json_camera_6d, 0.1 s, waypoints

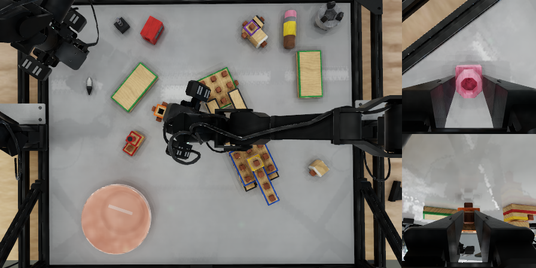R -76 -48 678, -66 -22 72, -32 95 0, 13. L -371 -231 688, -21 -14 97, 58 -81 0, 30. Camera 716, -1 -1 -100
{"right": {"position": [-0.076, -0.048, 0.678], "rotation": [0.679, 0.227, 0.698, -0.316, 0.949, -0.001], "gripper": 0.013}, "left": {"position": [-0.371, -0.231, 0.688], "rotation": [-0.787, -0.563, -0.253, 0.581, -0.814, 0.004], "gripper": 0.030}}

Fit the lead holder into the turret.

{"right": {"position": [-0.076, -0.047, 0.669], "rotation": [0.669, 0.231, 0.707, -0.325, 0.946, -0.002], "gripper": 0.000}, "left": {"position": [-0.365, -0.224, 0.674], "rotation": [-0.785, -0.564, -0.257, 0.583, -0.813, 0.006], "gripper": 0.000}}
